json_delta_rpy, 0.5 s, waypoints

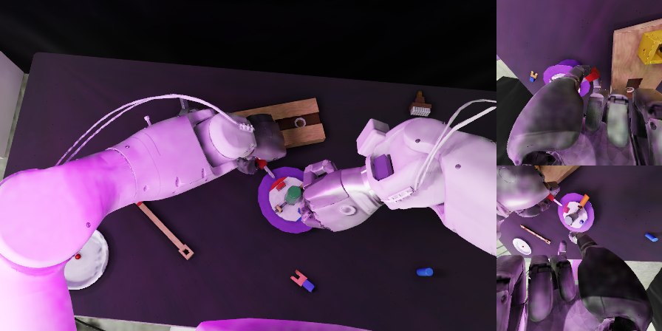R 390 -48 228, 36 30 -89, 58 -81 -4, 15, tips -43 -83 196, -40 -104 195, -24 -78 97, -4 -79 90, 16 -86 80. L 479 49 68, -7 10 -99, 71 -69 -12, 14, tips -40 89 191, -41 111 192, -24 82 99, -5 83 92, 16 87 82. Camera 238 50 953, 26 3 -97, 11 -99 0

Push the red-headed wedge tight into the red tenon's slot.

{"right": {"position": {"x": -1.2, "y": 34.9, "z": -51.5}, "rotation": {"roll": 1.4, "pitch": -1.7, "yaw": -21.4}, "grip": 0.18, "thumb": {"thumb_x": 0.5, "thumb_y": -0.8, "thumb_z": -0.4}, "index": {"index_x": 0.3, "index_y": 0.8, "index_z": -0.4}}, "left": {"position": {"x": 0.0, "y": -0.1, "z": -0.1}, "grip": 0.00, "thumb": {"thumb_x": 0.0, "thumb_y": -0.1, "thumb_z": 0.0}, "middle": {"middle_x": 0.0, "middle_y": 0.1, "middle_z": -0.1}, "ring": {"ring_x": 0.0, "ring_y": 0.0, "ring_z": -0.1}}}
